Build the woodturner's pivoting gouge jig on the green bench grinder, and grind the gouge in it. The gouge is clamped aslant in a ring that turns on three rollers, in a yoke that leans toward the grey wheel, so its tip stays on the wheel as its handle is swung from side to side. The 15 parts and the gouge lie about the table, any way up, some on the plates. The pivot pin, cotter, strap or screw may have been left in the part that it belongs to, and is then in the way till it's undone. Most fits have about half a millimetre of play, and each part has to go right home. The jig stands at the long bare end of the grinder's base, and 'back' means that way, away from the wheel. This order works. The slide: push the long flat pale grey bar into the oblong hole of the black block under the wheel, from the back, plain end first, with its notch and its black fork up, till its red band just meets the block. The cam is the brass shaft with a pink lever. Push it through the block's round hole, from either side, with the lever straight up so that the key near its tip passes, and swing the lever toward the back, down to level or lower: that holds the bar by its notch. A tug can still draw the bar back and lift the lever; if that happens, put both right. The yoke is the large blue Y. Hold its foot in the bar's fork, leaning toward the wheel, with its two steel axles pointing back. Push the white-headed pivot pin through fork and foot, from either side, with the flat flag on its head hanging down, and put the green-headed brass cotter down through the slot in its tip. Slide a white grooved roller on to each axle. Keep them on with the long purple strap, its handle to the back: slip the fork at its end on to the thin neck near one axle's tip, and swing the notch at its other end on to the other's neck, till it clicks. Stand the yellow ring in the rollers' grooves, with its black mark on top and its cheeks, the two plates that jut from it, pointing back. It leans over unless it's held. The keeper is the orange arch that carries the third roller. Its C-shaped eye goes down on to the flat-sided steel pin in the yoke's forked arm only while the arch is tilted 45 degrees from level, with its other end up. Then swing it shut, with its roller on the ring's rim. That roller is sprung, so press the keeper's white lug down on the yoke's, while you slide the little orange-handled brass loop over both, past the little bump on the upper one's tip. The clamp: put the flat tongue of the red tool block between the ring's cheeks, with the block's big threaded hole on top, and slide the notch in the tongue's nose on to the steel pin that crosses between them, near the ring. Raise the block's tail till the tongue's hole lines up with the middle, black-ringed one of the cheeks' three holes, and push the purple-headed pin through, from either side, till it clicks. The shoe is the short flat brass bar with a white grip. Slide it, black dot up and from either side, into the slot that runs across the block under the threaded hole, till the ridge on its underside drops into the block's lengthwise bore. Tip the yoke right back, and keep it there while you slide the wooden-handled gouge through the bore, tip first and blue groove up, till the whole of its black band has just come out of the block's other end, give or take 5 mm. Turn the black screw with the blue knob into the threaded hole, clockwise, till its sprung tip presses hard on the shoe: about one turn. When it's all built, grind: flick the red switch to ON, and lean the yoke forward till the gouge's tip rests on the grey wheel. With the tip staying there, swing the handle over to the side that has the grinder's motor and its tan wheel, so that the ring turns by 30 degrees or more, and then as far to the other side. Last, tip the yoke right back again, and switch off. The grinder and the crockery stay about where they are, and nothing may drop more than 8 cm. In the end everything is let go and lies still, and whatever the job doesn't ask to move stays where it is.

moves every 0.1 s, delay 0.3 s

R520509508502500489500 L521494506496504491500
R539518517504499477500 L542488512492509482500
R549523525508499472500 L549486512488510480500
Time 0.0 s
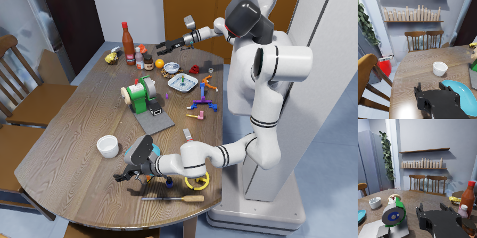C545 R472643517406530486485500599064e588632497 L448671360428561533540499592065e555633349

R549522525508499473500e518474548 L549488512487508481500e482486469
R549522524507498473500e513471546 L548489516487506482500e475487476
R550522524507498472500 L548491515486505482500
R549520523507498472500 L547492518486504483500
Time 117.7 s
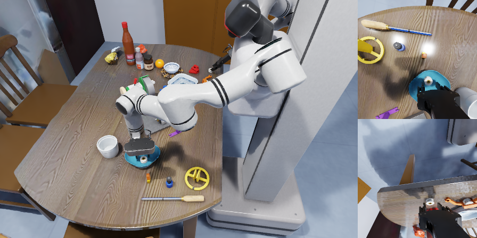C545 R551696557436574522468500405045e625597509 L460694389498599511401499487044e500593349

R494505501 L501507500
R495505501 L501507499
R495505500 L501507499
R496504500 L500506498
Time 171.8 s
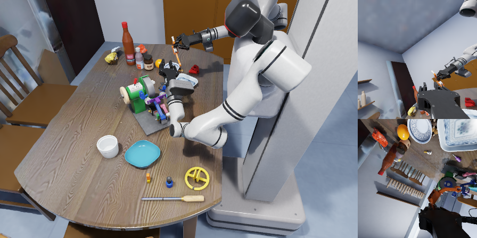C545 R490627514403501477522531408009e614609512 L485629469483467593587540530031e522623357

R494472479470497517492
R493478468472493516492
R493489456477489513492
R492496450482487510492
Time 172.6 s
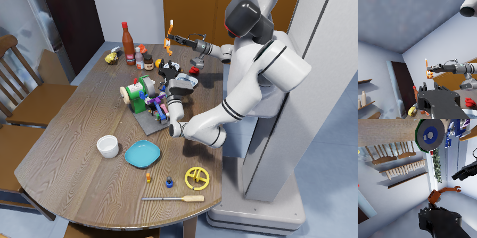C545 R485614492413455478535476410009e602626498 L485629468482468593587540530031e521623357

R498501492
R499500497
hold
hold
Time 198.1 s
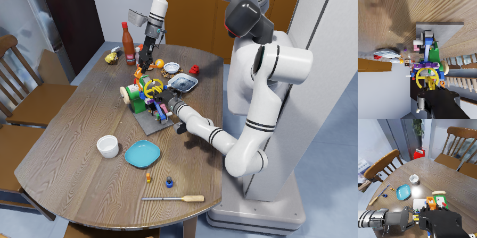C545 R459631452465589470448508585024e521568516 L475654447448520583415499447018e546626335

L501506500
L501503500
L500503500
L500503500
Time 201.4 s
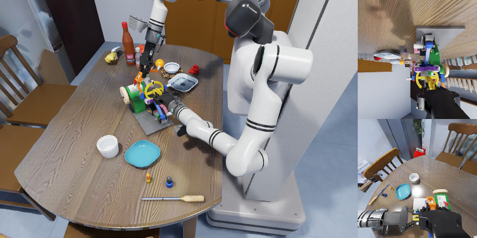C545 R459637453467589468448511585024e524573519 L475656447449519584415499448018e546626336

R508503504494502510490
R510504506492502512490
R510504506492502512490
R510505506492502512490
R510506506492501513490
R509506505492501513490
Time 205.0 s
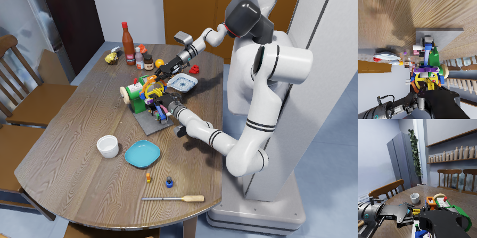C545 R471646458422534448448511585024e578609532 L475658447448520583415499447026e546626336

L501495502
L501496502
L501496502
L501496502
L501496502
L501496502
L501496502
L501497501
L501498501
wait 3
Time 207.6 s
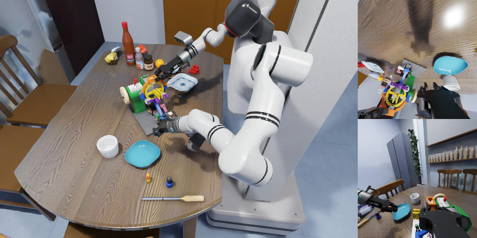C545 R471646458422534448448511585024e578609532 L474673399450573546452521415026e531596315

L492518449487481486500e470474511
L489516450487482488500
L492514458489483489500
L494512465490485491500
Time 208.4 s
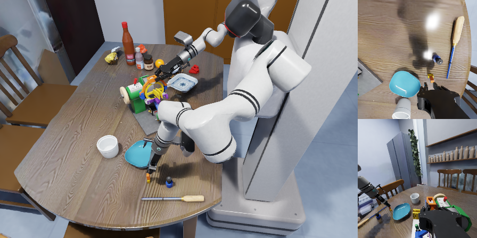C545 R471646458422534448448511585024e578609532 L469686366468595502499502400026e516584321

L500500501
hold
hold
L499502500
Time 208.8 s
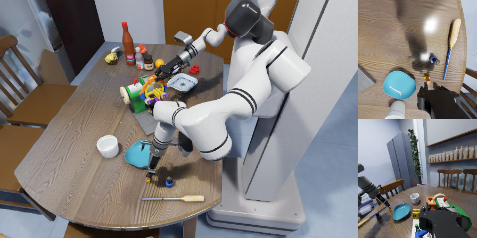C545 R471646458422534448448511585024e578609532 L469686364469595500501500400026e514584322

L498505500
L497505500500501501500
L497505500
L498507499500501500500
L498507500
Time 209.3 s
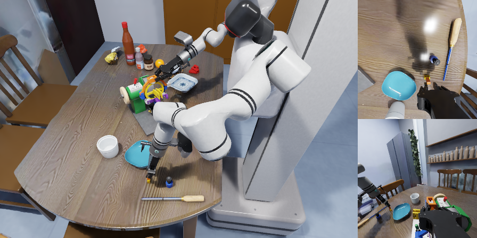C545 R471646458422534448448511585024e578609532 L468688364469595500501500400026e514585322

L498506501
L499507501
L498506500
L498506500
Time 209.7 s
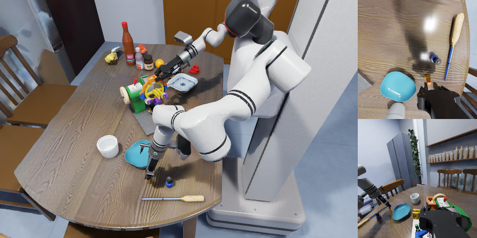C545 R471646458422534448448511585024e578609532 L468690364469595500500500400026e514587323

L498507500
L499507500
L499505500
L499504500
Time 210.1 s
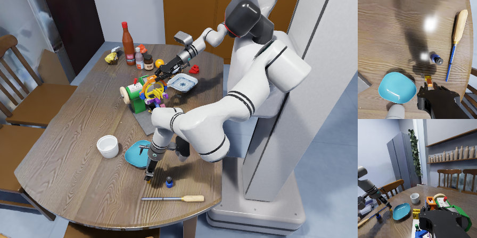C545 R471646458422534448448511585024e578609532 L467693364469595500500500400026e514588324

L499503500
hold
hold
hold
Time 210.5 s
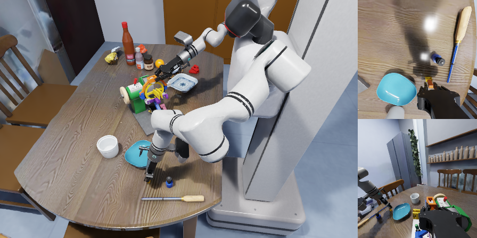C545 R471646458422534448448511585024e578609532 L466694364469595500500500400026e514590324

L500500500499500500475
L500500500499500500475
L500499500500500500485
L500499500500500500487
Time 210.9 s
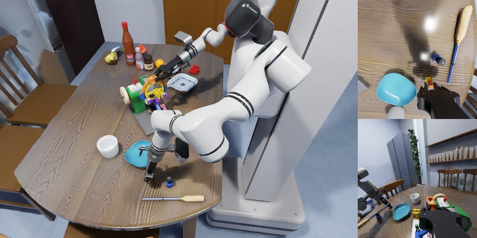C545 R471646458422534448448511585024e578609532 L466694364469595499500499400015e514590324

L500499500500500500487
L500500500500500500487
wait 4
L502490502501500499490
L503480504502499499490
L507475511505495497490
L513476517508493495490
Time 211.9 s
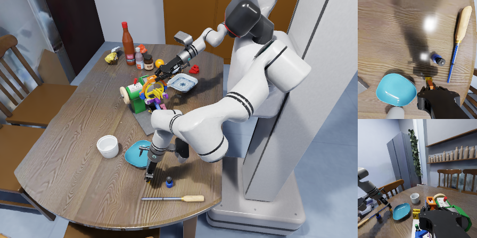C545 R471646458422534448448511585024e578609532 L467694365470595500500500400014e514588324

L521479528512489491490
L526480533515484489490
L529481540517480487490
L531483541517478485490
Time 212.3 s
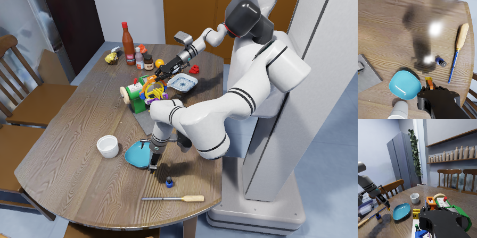C545 R471646458422534448448511585024e578609532 L473684372477597508511511401014e514584322

L529484543518476484490
L527485545518473484490
L523486546518471483490
L521486547518471482490
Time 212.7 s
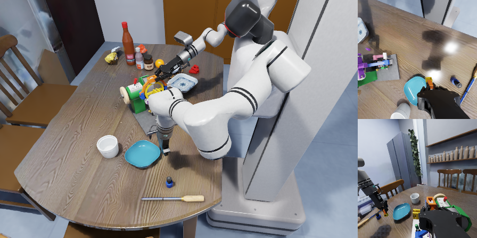C545 R471646458422534448448511585024e578609532 L486676392492595530551530419014e515585321

L517487545517470481490
L515488544517470480490
L513489543516470479490
L512489543516471478490
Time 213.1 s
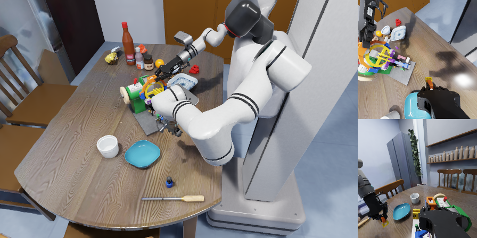C545 R471646458422534448448511585024e578609532 L493671408498587548583528453014e518590321

L510487542516472477490
L509486540516473476490
L508485539516474475490
L508485538517475473490
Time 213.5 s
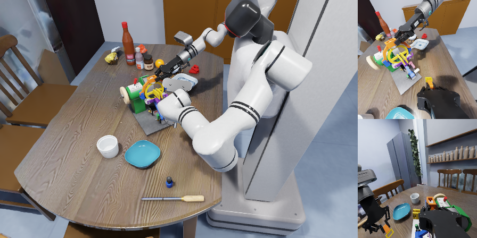C545 R471646458422534448448511585024e578609532 L497666427499573568600498504014e522601323

L507485537517477472490
L507485535517478471490
L506484534517479470490
L504485532517479469490
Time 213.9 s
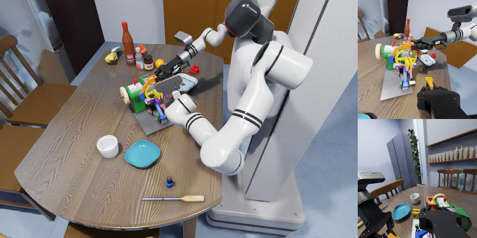C545 R471646458422534448448511585024e578609532 L500661440497559581587462530014e528611327

L501488531518481469490
L499491530519482469490
L495496527520483470490
L492499525521484472490e538527538
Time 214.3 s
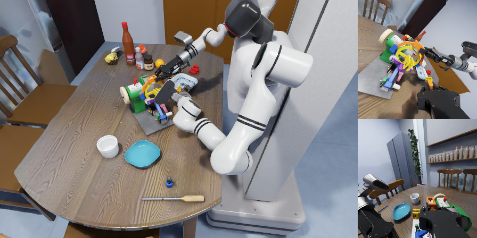C545 R471646458422534448448511585024e578609532 L501656453493539592551422537014e537621334

L489503520520486476490
L491504518518489480490
L493504512513492486490
L495502508509495492490
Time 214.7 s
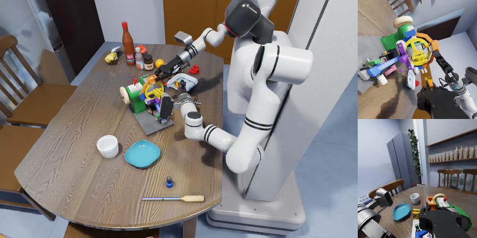C545 R471646458422534448448511585024e578609532 L498657462483518597511403520014e549631346

L496500504505497496490e499501504
L499498502502499498490e496499497
hold
hold
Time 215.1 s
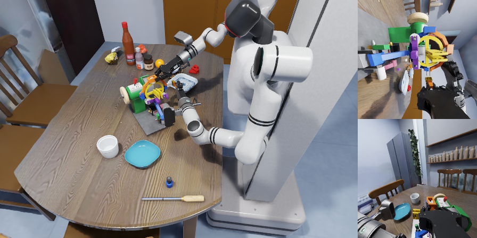C545 R471646458422534448448511585024e578609532 L496659466477507597496400507014e555634355

hold
R501503500500500502490
R502505501501500503490
R502505501500500503490
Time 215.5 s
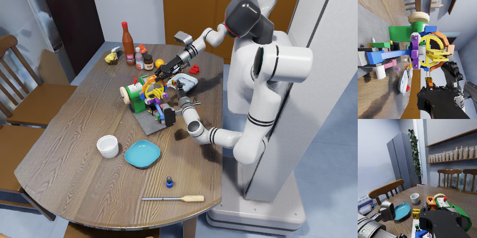C545 R471646458422534448448511585024e578609532 L496658466477508597496400507014e554634355

R502505501
R502504501
R501504501
R501504501
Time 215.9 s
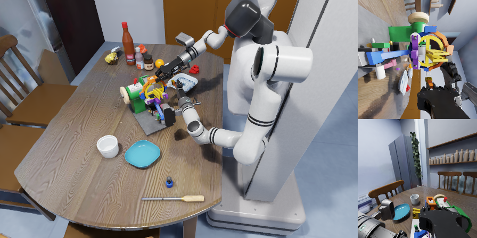C545 R471647458420530447447509585024e579610531 L496658466477507597496400507014e554634355

R501504501
R501504501
R501504501
R501504500
R501504500
R502504500
R502505500
R502505501
R502505501
R502505501
R502505501
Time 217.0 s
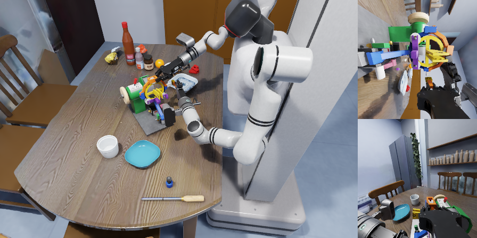C545 R472647458420530447447509585024e580611531 L495658466477507597496400507014e554634355

R502505501
R502505501
R502505501
R502505501
R502505501 L498501499500499500490
R501505501 L496502497500498499490
R501505501 L497502498
R502504501 L498501499e497499496
R502504501 Le497499496
R501504501
R501504501
R501504501
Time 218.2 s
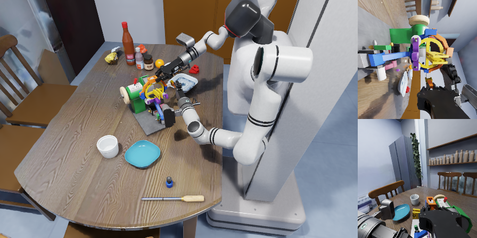C545 R472647458420530447447509585024e580611531 L494658465475508597495400507014e554634354

R501504501
R501504501
R501504501
R501504501 L498501499
R501504501 L496501497
R501504501 L496500497
R501504501 L496499497
R501504501 L494499496e490497491
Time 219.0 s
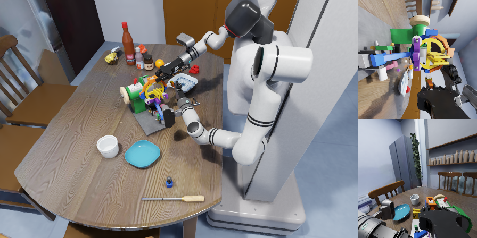C545 R472647458420530447447509585024e580611531 L494659464475508597495400507014e553634354

R501504501 L493500496e489497490
R501505501 L491501495
R501505501 L500500500500500500490
R501504501 L500500500
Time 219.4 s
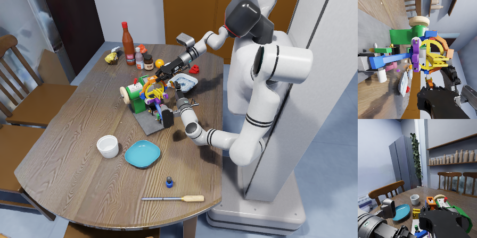C545 R472647458420530447447509585024e580611531 L493659464476507597495400506014e550633352

R501504501
R501505501
R501505501
R501504501
